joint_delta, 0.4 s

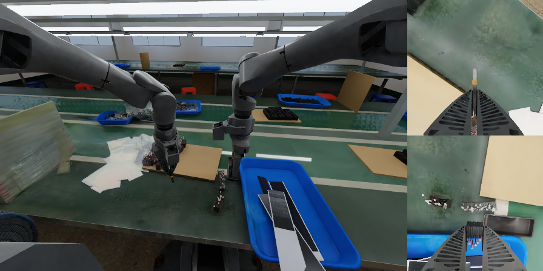R joints 31 -22 -127 -91 62 -51 46, 264 -98 94, 0 1 -100, 100 -6 0, 35. L joints -32 36 135 -101 -2 -5 -57, 284 170 67, 17 7 -98, -42 91 -1, 7. Base. Camera -239 25 550, 86 0 -51, 1 -100 0

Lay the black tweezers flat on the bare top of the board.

R465548485650462543575497 L550429467647482438488495 B500500500
